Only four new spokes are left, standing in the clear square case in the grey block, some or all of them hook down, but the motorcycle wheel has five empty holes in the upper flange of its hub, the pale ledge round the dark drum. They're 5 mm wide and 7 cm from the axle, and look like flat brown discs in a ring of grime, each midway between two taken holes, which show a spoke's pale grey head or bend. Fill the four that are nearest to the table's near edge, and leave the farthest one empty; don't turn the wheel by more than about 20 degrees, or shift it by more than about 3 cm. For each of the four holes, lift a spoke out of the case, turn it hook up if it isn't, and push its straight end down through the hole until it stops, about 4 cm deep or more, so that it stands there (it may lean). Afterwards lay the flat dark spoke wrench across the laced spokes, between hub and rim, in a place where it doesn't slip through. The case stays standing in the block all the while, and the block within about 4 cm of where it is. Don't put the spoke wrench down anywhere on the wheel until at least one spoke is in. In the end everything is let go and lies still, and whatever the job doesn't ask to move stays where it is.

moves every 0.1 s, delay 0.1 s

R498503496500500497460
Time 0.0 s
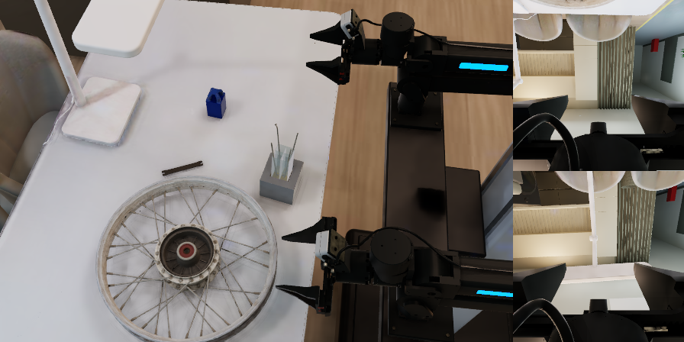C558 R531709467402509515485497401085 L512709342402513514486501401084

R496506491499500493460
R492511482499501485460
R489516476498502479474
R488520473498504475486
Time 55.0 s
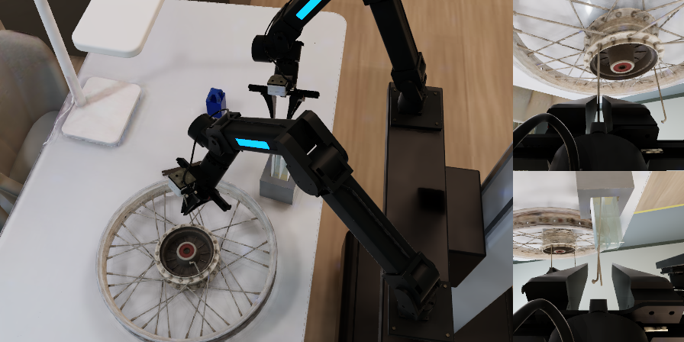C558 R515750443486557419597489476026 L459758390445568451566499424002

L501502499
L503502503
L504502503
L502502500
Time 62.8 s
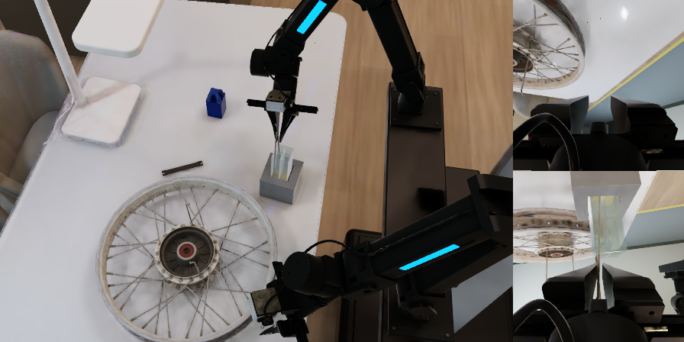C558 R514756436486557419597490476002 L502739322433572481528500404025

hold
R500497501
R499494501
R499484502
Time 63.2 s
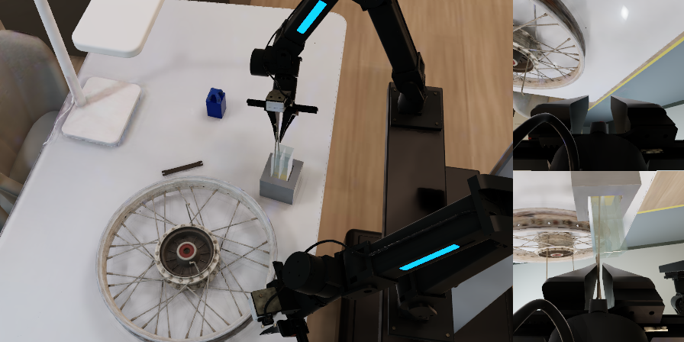C558 R514755436486558420597490476002 L502739322433572481527501404025

R500476502
R500465503
R500459503
R501453504
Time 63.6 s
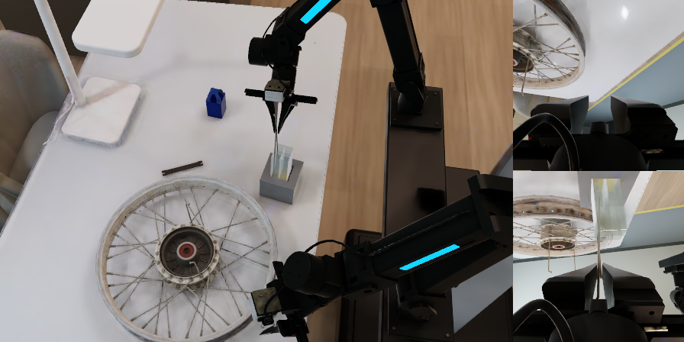C558 R513745437485558420597491476002 L502739322433572481527501404025

R502451504
R502453504
R503456503499500497499
R503456502499502497499
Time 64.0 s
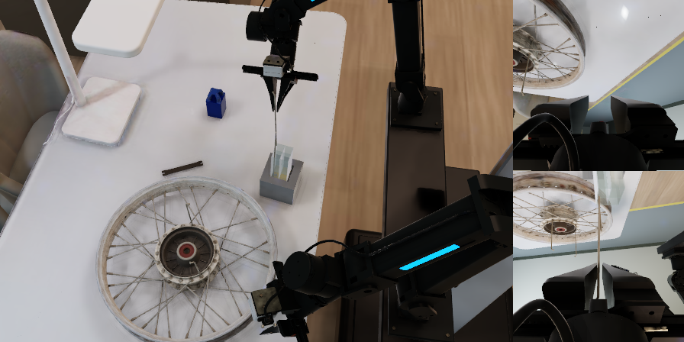C558 R512728439485558420597492476002 L502739322433572481527501404025

R503455501500503498499
R501452497501506498499
R499451494502509497499
R490463479502511497499
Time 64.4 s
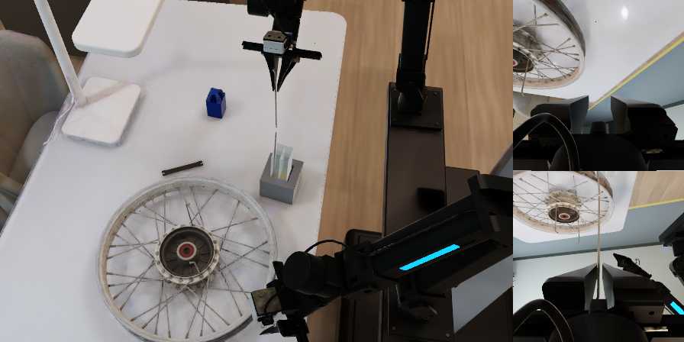C558 R511710440481560422596493471002 L502739322433572481527501404025

R482477466502512497499
R472491456502513498499
R467496452503514499499
R464498450503515499499
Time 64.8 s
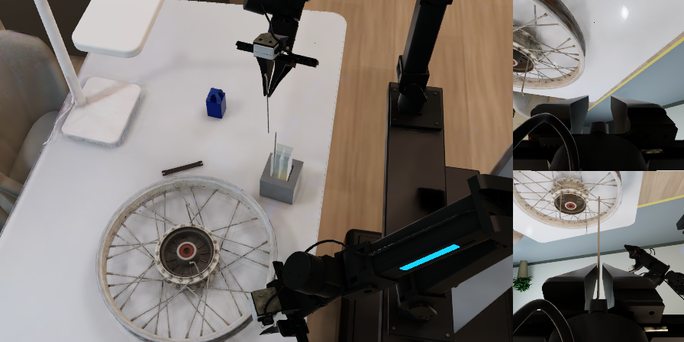C558 R505703425473564428591493460002 L502739322433572481527501404025

R463498450503515499499
R462499450503515500499
R462499450503515501499
R463498450503515501499
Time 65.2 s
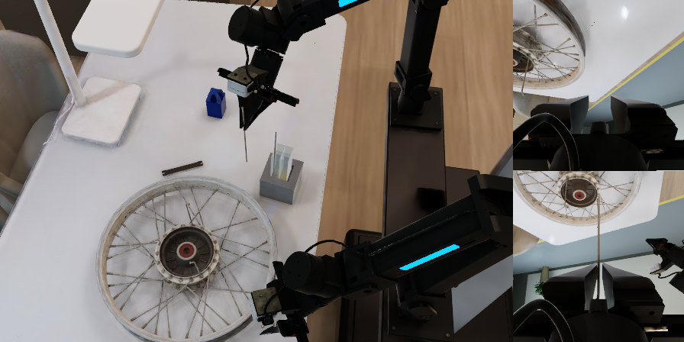C558 R493703405464568436584495447002 L502739322433572481527501404025

R463498451503515500499
R463498451503514500499
R464500450503514500499
R469506455503513500499
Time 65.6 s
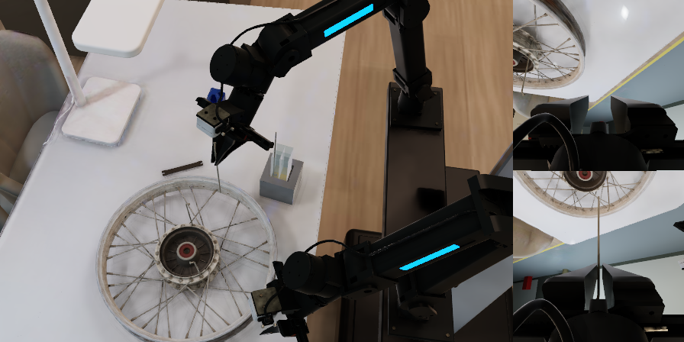C558 R478703383453571447574499433002 L502739322433572481527501404025

R472512460503513500499
R480530474502509500499
R487544487501506500499
R492555496500504500499
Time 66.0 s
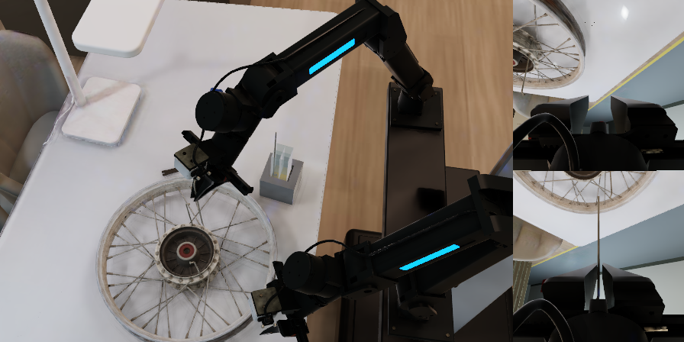C558 R472711371449573454568501426002 L502739322433572481527501404025

R492557499499503502499
R492554499498502502499
R492551498498501503499
R493541498498501503499
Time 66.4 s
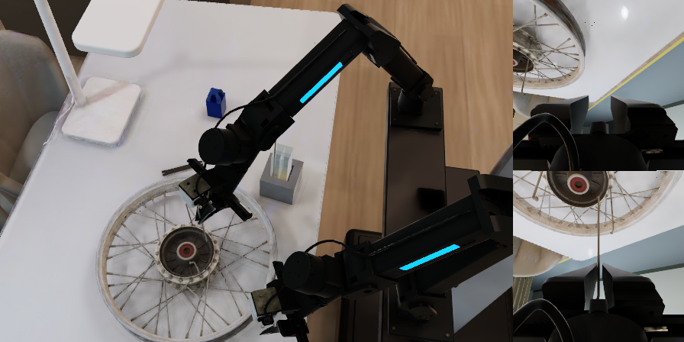C558 R472736371449574456566501425002 L502739322433572481527501404025

R494533498498501503499
R494520498498501503499
R494512499
R495505499
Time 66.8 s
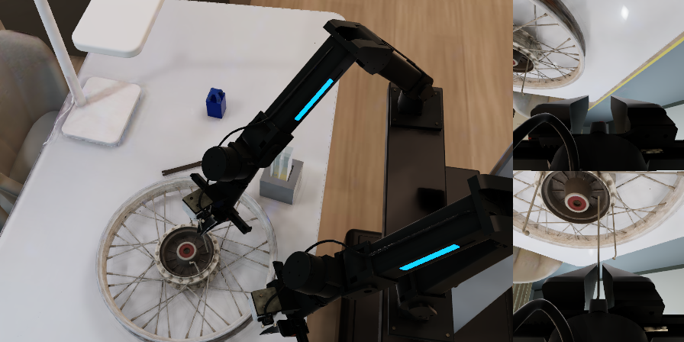C558 R472745371448573456566501425002 L502739322433572481527501404025

R495502499
R496501499
R496501500
R496500500
R496500500
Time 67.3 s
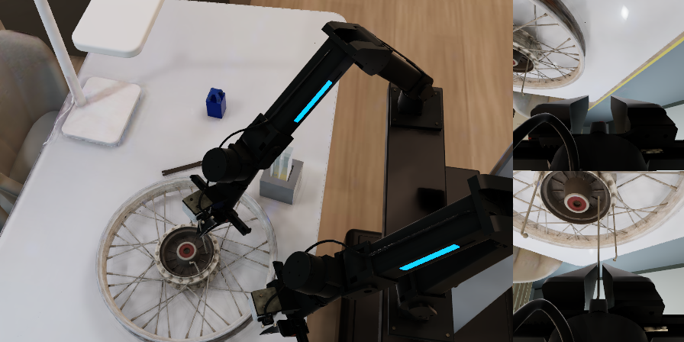C558 R471746371448573456566501425002 L502739322433572481527501404025

R497500500
hold
hold
hold
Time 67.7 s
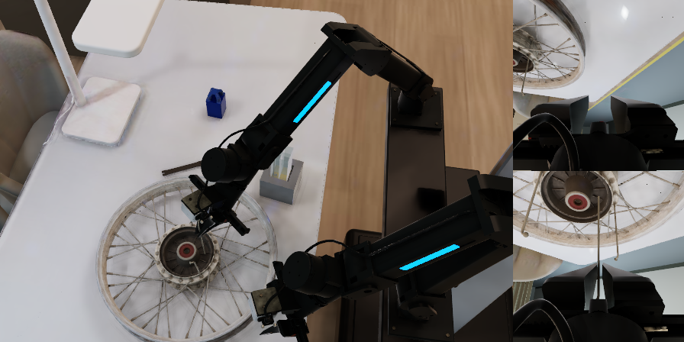C558 R471746371447572456565502424002 L502739322433572481527501404025

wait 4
R505502498
R509504497
R511504498
R507499498
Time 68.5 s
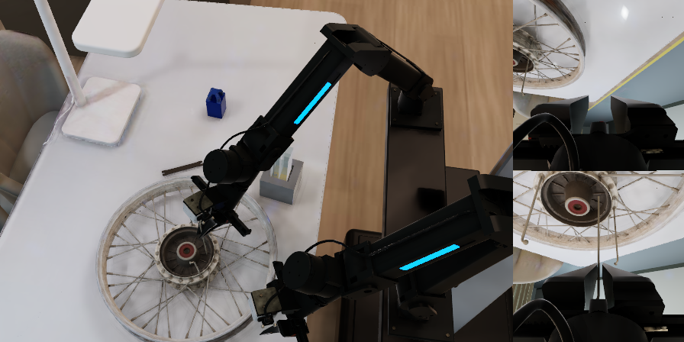C558 R472749371447573456565501424002 L502739322433572481527501404025

R504495497
R505496498
R507499498
R507499498
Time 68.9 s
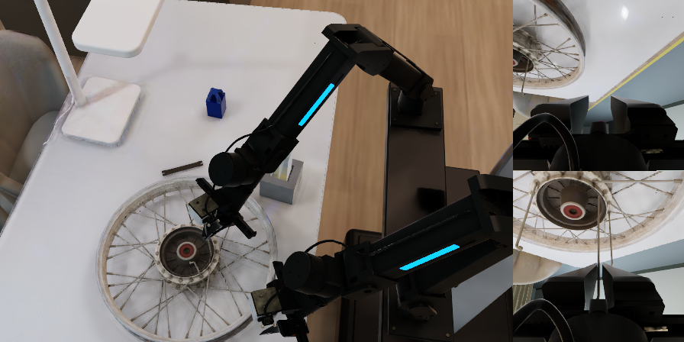C558 R474749371447573456565501424002 L502739322433572481527501404025

R506497497
R503496499
R501496500
R500495500
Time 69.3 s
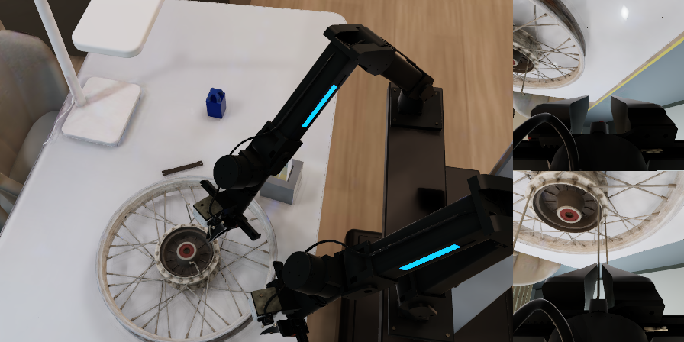C558 R476750370447573456565501424002 L502739322433572481527501404025

R500495500
R500495500
R500495500
R500497500
hold
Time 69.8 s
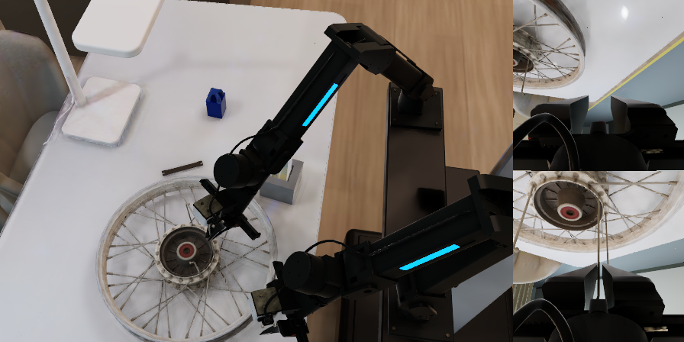C558 R476749370447572456565501424002 L502739322433572481527501404025

R501502500
R501505500
R499506501
R497507502
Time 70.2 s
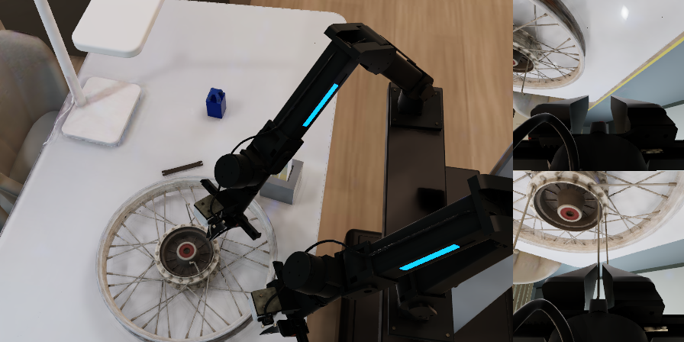C558 R476749370447572456565501424002 L502739322433572481527501404025

R498507502
R501508499
R503507497
R505507495
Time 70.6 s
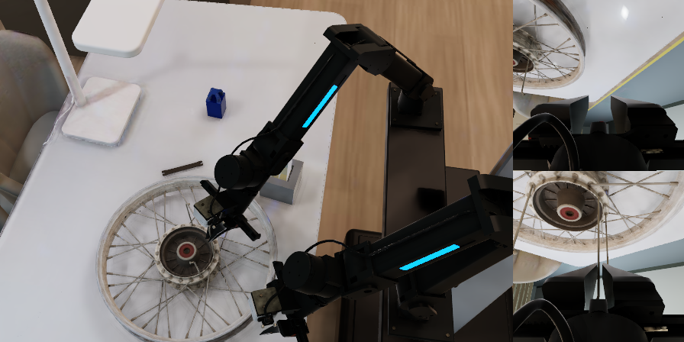C558 R476750370446572456565501424002 L502739322433572481527501404025

R501506499
R498506503
R496506505
R499506502
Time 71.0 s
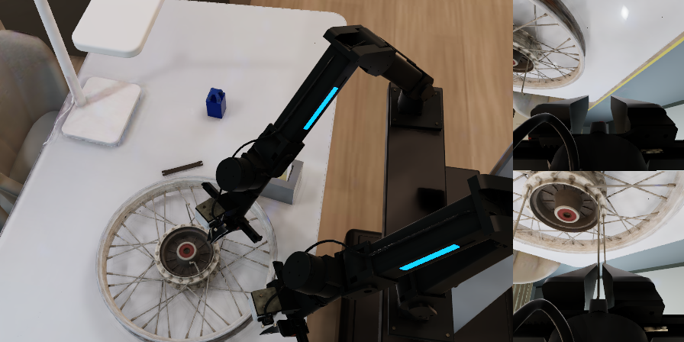C558 R476751370446572456565502424002 L502739322433572481527501404025

R503505497
R504505494
R502505498
R498506503
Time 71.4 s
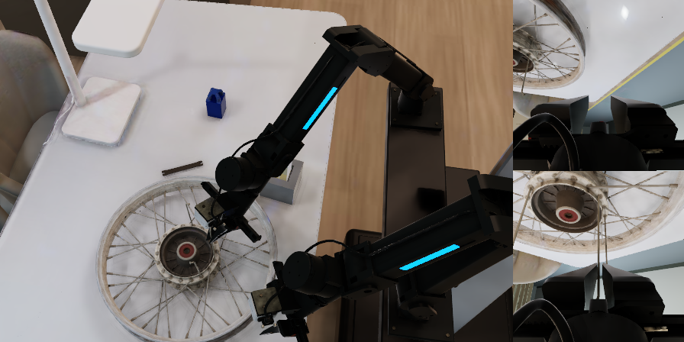C558 R477751369446572456565502424002 L502739322433572481527501404025

R497506505
R499506502
R503506497
R505506495
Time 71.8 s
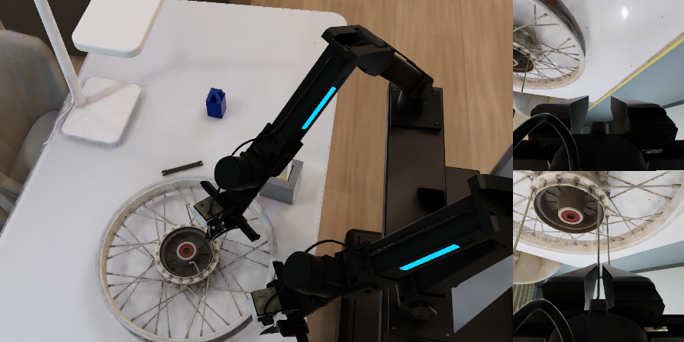C558 R476751370446572456564502423002 L502739322433572481527501404025

R502506498
R498506503
R496506506
R499506503
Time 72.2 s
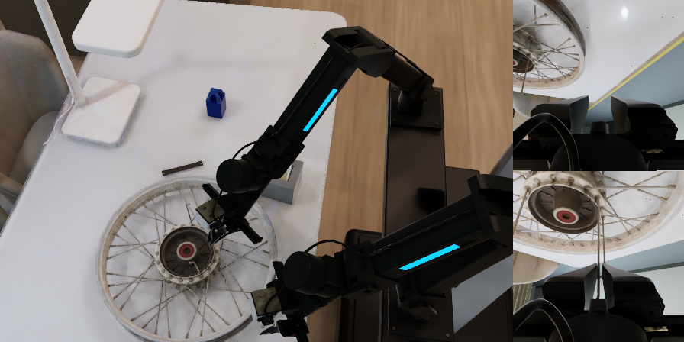C558 R477752369446572455565501424002 L502739322433572481527501404025

R502507498
R504507496
R500507501
R498506504
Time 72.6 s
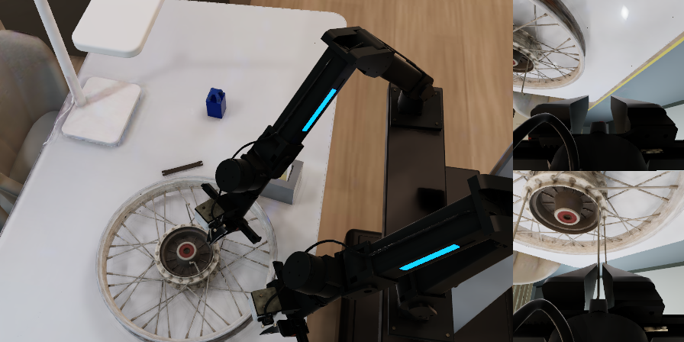C558 R476752369446571455565501424002 L502739322433572481527501404025

R497506506
R500506502
R502506498
R504507497
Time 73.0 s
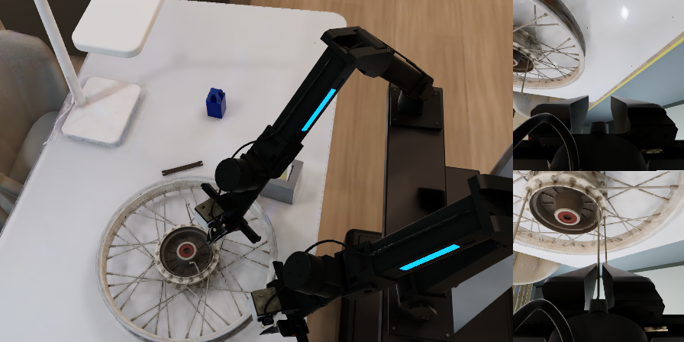C558 R476752369446571455565501424002 L502739322433572481527501404025

R501507501
R498507504
R497506506
R500506502
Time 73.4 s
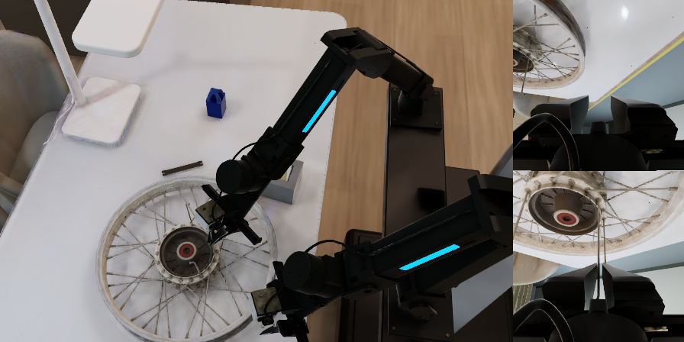C558 R476753369446572455565501424002 L502739322433572481527501404025

R502506499
R504507496
R501509500
R500511502
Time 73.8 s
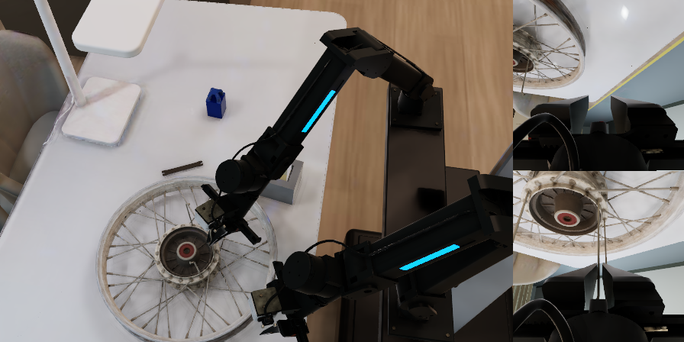C558 R476753369446571455565501424002 L502739322433572481527501404025

R499510503
R500511501
R500512501
R500511501
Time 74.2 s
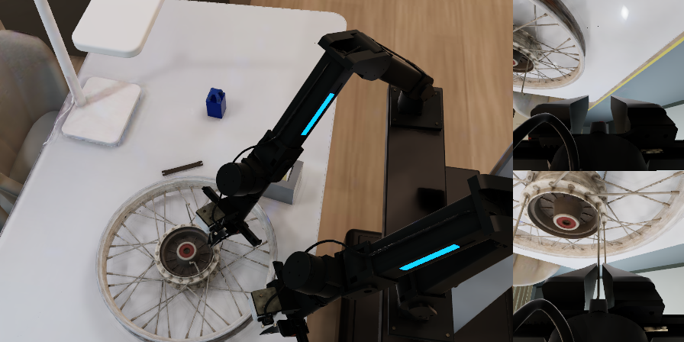C558 R476756369446572456565502424002 L502739322433572481527501404025

R500511501
R500512501
R500512501
R500512501
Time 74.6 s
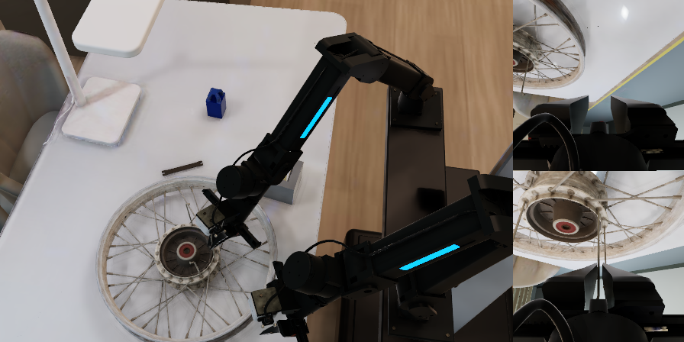C558 R476758369446572456565502424002 L502739322433572481527501404025

R500512500
R500511501
R501510501
R500510500
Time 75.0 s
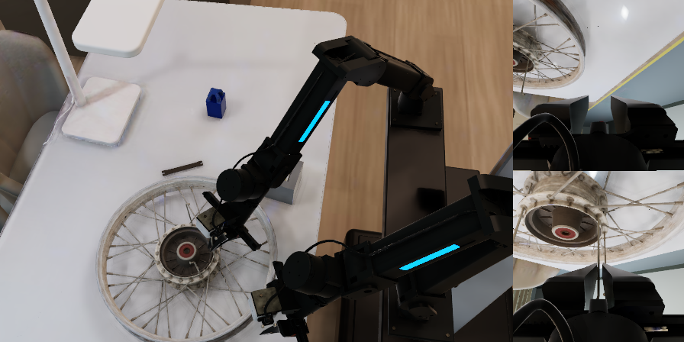C558 R476761369446572456565502424002 L502739322433572481527501404025

R501511500
R501510501
R500508500
R500509501
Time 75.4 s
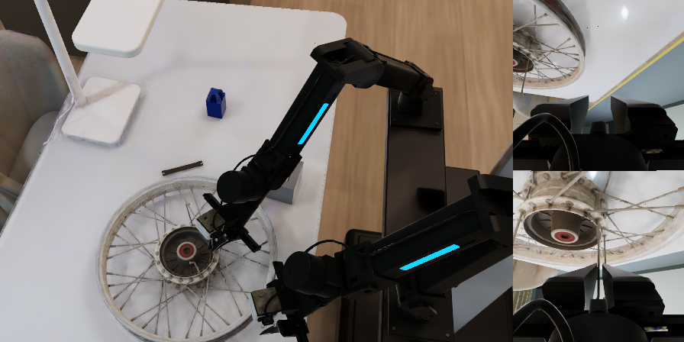C558 R476763369446572456565502424002 L502739322433572481527501404025

R501509501
R500508501
R501510501
R501511501
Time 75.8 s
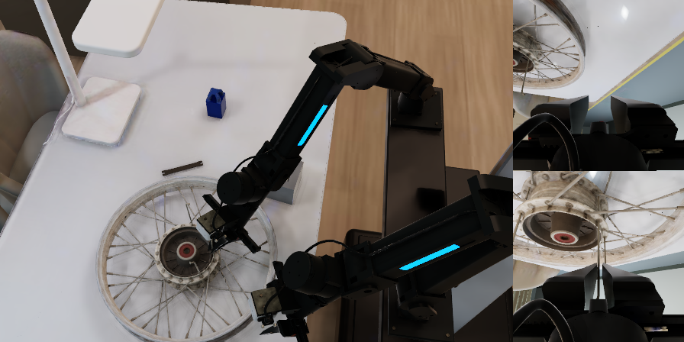C558 R476764369446571455565502424002 L502739322433572481527501404025

R502512502
R500500500500500500499
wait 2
R500502501
R500502501500500500525
R501502500500500500525
R500502500500500500517
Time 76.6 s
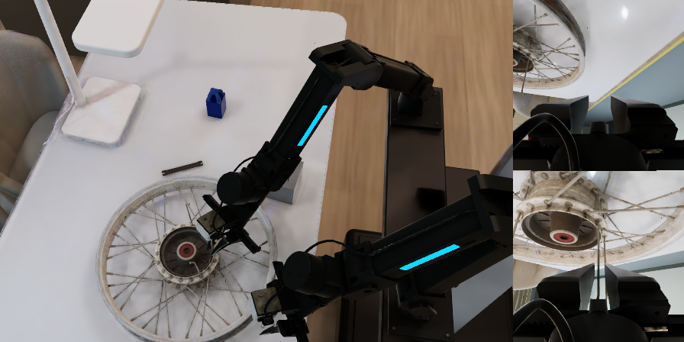C558 R476764369446571455565501424016 L502739322433572481527501404025

hold
hold
hold
hold
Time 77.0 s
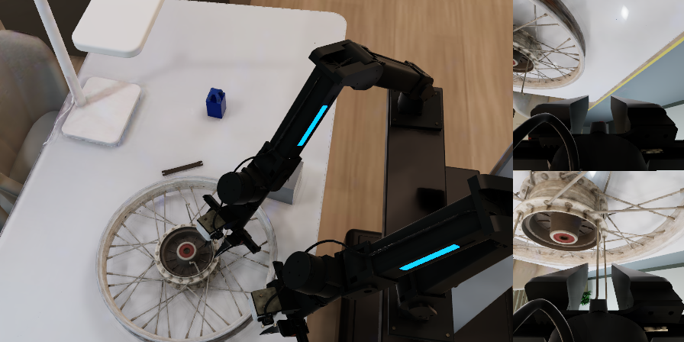C558 R476764369446571455565501424025 L502739322433572481527501404025

R500501500
hold
R504498504
R508495507
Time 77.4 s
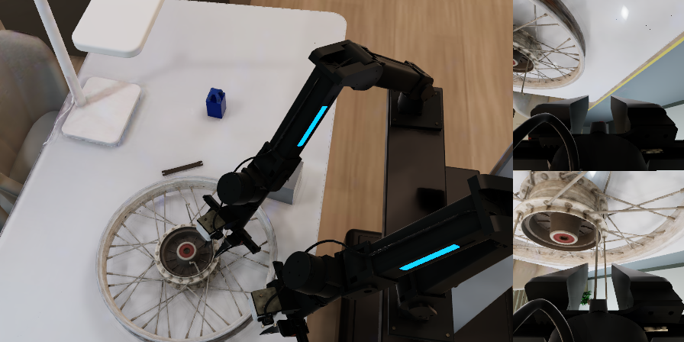C558 R476764369446571455565501424025 L502739322433572481527501404025

R516487517500501500500
R519477524499503501500
R517473537499510501500
R513473547499516501500
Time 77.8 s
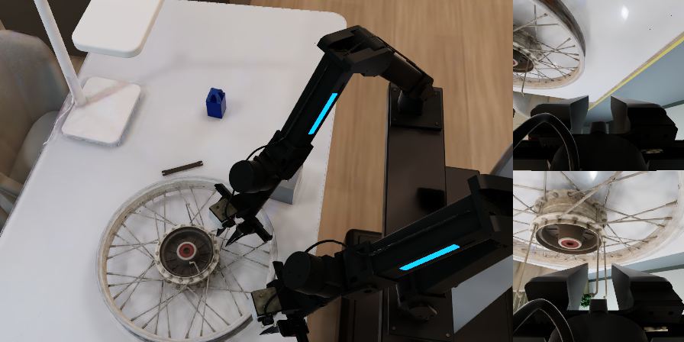C558 R483760376446572457563501422025 L502739322433572481527501404025

R508475555499521500500
R505475558498524500500
R510477557498524500500
R516478554499524500500
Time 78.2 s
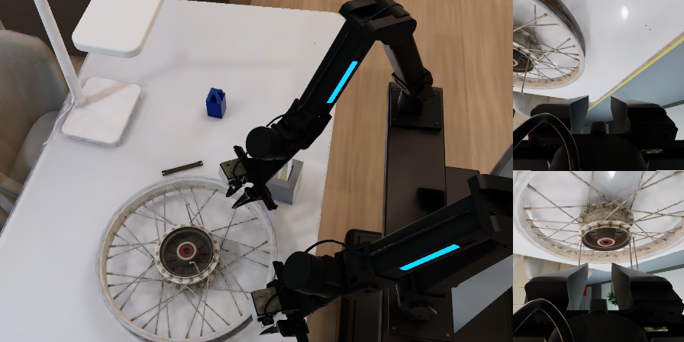C558 R488752397436572472541500409025 L502739322433572481527501404025

R529481547499522500500
R538482543499521500500
R544484541499520499500
R546483539499519499500
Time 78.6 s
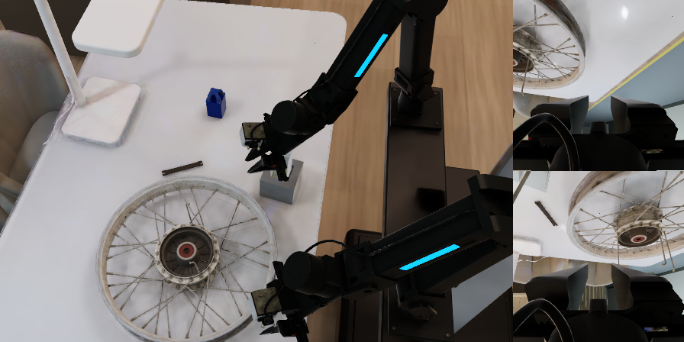C558 R501744416431571491512499401025 L502739322433572481527501404025

R547485538499519499500
R547486538500519499500
R535495532500516499500
R523504526500513499500
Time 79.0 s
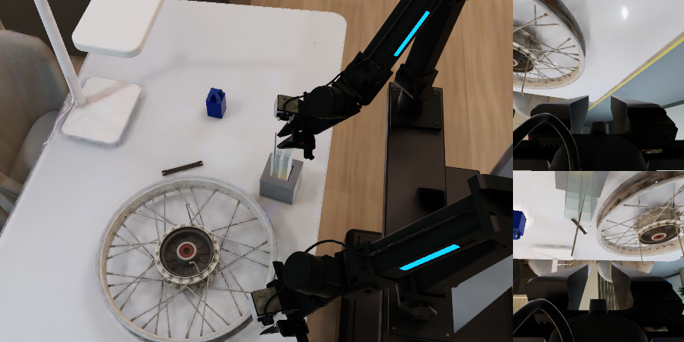C558 R516739427430572503493498400025 L502739322433572481527501404025

R507514516500507500500
R496519509501503501500
R492514504
R493508501
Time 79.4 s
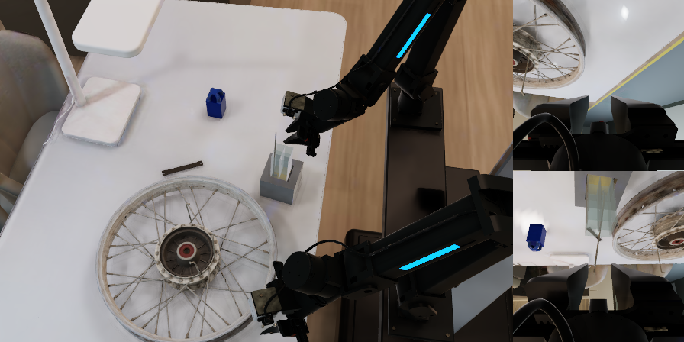C558 R519745432432573510484499401025 L502739322433572481527501404025

R496502500
hold
hold
hold
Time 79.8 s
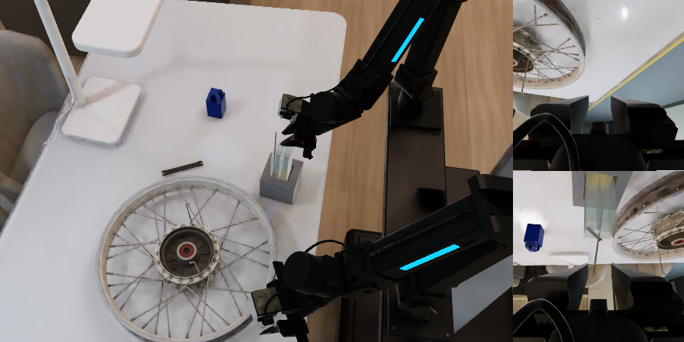C558 R517746432431572510484498401025 L502739322433572481527501404025

hold
hold
hold
hold
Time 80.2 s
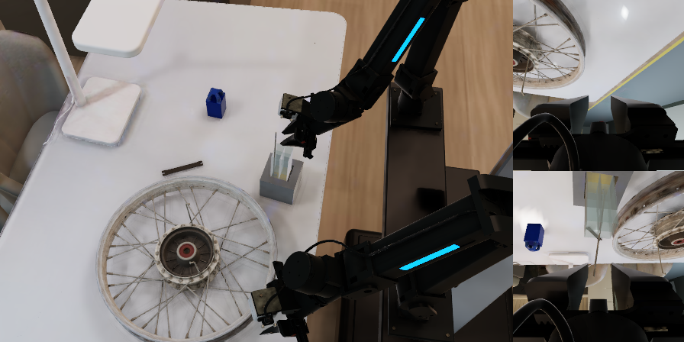C558 R517746433431572510485498401025 L502739322433572481527501404025

hold
R496504501
R491508503
R486512502
R482513501
R485510499499500501491
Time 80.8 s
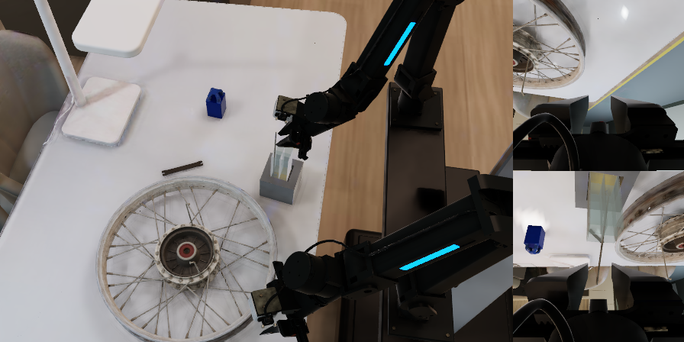C558 R514751434432573510484499401025 L502739322433572481527501404025

R489506499499500501491
R494502498499500501494
R497500499
R498500499499500501483
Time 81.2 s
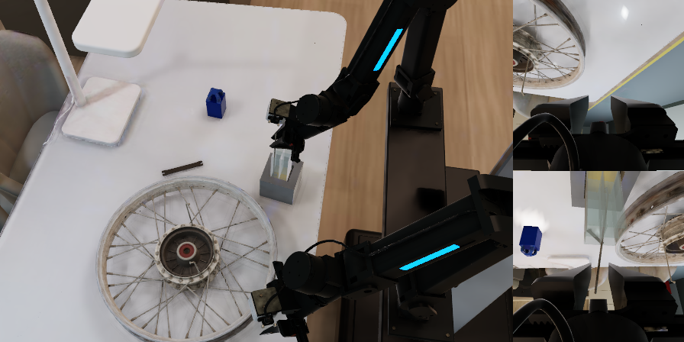C558 R511752434432572510484499401017 L502739322433572481527501404025

R499500499499499501484
R499500499500500501495
hold
hold
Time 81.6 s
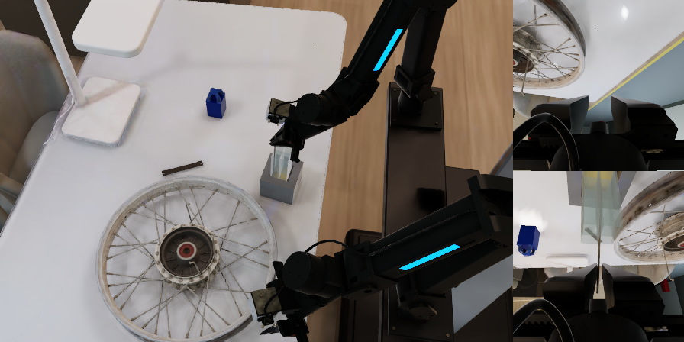C558 R511752434431572509484497401002 L502739322433572481527501404025

hold
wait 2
R500501502
R501501502
hold
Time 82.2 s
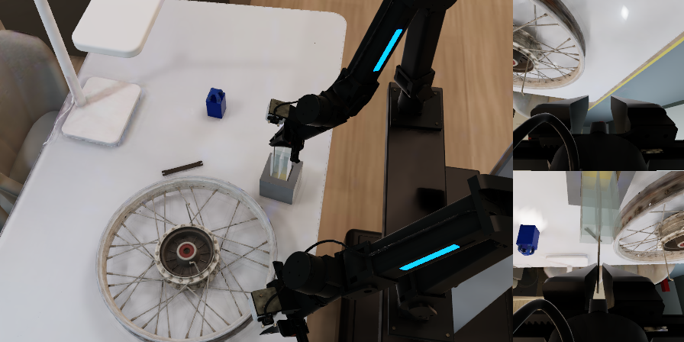C558 R511752433431571509484497401002 L502739322433572481527501404025

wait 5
R501497501
R500494501
R500484500
R497474498
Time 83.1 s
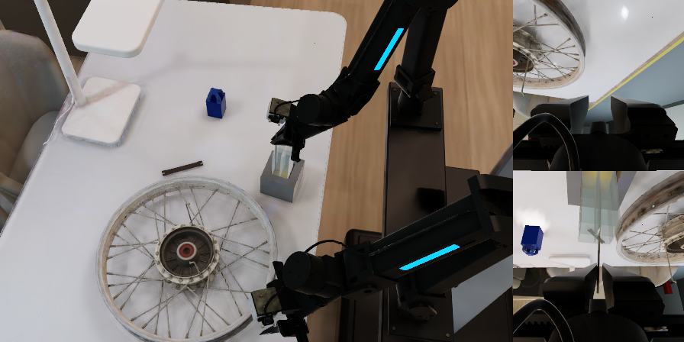C558 R512751435432572511483500401002 L502739322433572481527501404025

R496462497
R497455496
R497449496
R499449496
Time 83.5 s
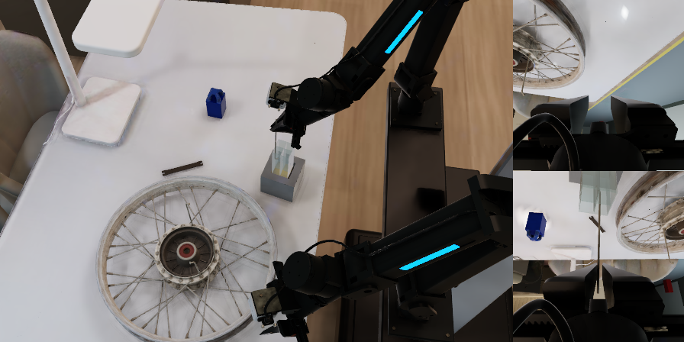C558 R511738435431572512483500401002 L502739322433572481527501404025

R499451497
R500454497
R498465494493500499499
R496474491488501498499
